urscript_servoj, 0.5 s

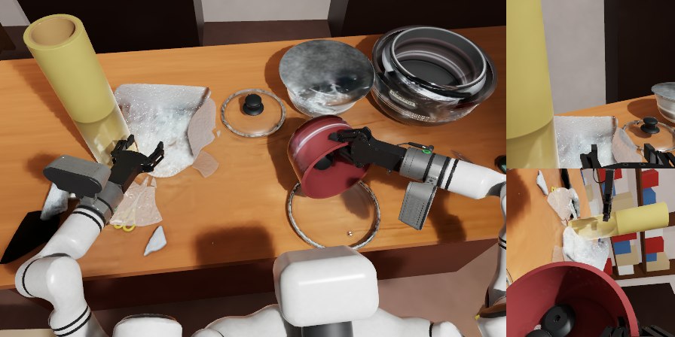R joints 19 100 -64 -113 -90 -73 66, 402 -81 218, 55 81 -21, 21 11 97, 10. L joints -2 -107 44 122 108 75 -150, 432 317 183, 93 -27 -25, -29 -96 -4, 62. Camera -60 102 816, 55 -2 -83, -4 -100 0
servoj([0.3327, 1.7398, -1.1207, -1.9808, -1.5751, -1.2712, 1.1497]) # right
rq_move(213) # right
servoj([-0.0323, -1.8742, 0.7614, 2.1357, 1.8807, 1.3101, -2.6257]) # left
rq_move(0) # left

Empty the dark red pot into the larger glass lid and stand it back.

servoj([0.0792, 2.0548, -1.0898, -1.8399, -1.3221, -1.3260, 0.4081]) # right
rq_move(255) # right
